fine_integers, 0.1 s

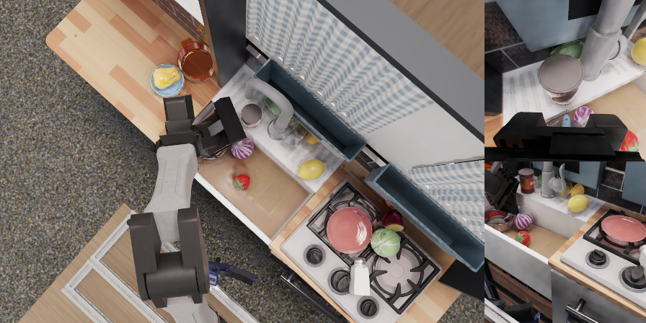R 352 263 -49, 68 -31 -67, -42 -91 -1, 27. Camera 267 143 879, 6 6 -100, 67 -74 0
35208,26264,-4903,26637,-5984,11896,2677

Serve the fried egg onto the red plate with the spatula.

35055,25882,-5372,26752,-5756,11611,2679
